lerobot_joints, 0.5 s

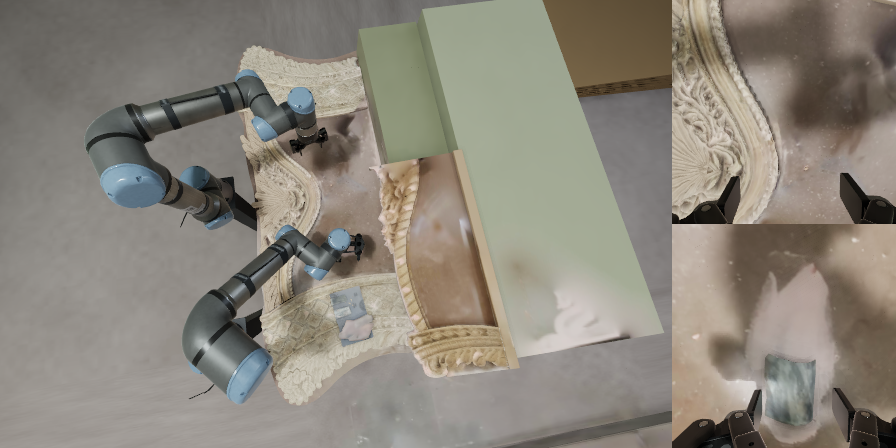R joints -47 -118 -101 -50 90 54, 531 -11 16, 0 0 -100, -19 -98 0, 62. L joints -68 -87 -107 -75 90 278, 477 378 217, 0 0 -100, 97 24 0, 83. Camera 496 -124 1191, 3 19 -98, 99 -16 1
{"right_j1.pos": -46.5, "right_j2.pos": -118.4, "right_j3.pos": -101.2, "right_j4.pos": -50.4, "right_j5.pos": 90.2, "right_j6.pos": 54.0, "right_grip.pos": 71, "left_j1.pos": -68.3, "left_j2.pos": -87.3, "left_j3.pos": -107.3, "left_j4.pos": -75.2, "left_j5.pos": 90.0, "left_j6.pos": 277.9, "left_grip.pos": 95}

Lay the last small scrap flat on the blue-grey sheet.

{"right_j1.pos": -46.1, "right_j2.pos": -119.7, "right_j3.pos": -100.9, "right_j4.pos": -49.3, "right_j5.pos": 90.2, "right_j6.pos": 54.8, "right_grip.pos": 72, "left_j1.pos": -68.3, "left_j2.pos": -87.3, "left_j3.pos": -107.3, "left_j4.pos": -75.2, "left_j5.pos": 90.0, "left_j6.pos": 277.9, "left_grip.pos": 96}
